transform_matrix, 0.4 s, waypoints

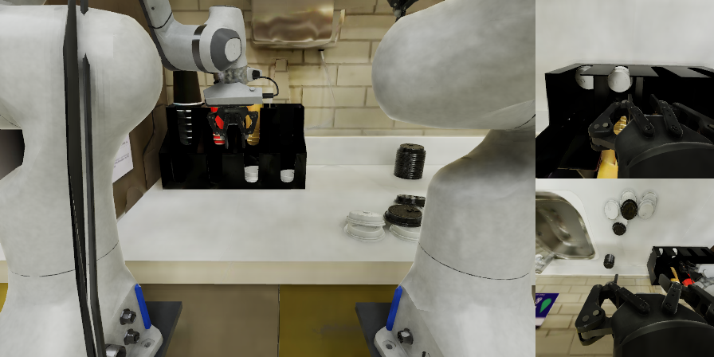R 354 -284 396, 50 2 -87, -2 100 0, 88. L 582 101 122, 20 -1 -98, -2 100 -2, 44. Camera -324 -5 340, 94 1 -34, 1 -100 0
right matrix: -0.865 -0.024 0.501 0.354 -0.018 1.000 0.016 -0.284 -0.501 0.005 -0.865 0.396; gripper: 0.088
left matrix: -0.980 -0.023 0.200 0.582 -0.026 1.000 -0.010 0.101 -0.199 -0.015 -0.980 0.122; gripper: 0.044

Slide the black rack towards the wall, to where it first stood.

left matrix: -0.953 -0.009 0.303 0.517 -0.011 1.000 -0.003 0.100 -0.303 -0.006 -0.953 0.222; gripper: 0.071
